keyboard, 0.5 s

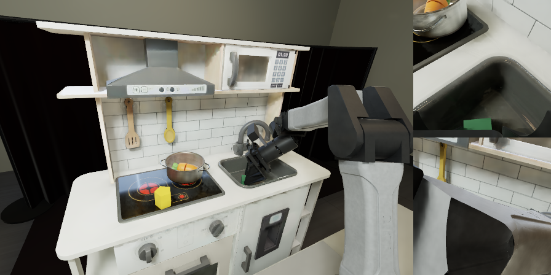R 160 378 568, -73 67 15, 21 1 98, 55. Camera 354, 2 38 92, 100 -5 0

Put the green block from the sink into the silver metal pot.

> f1 s1 e1 x28
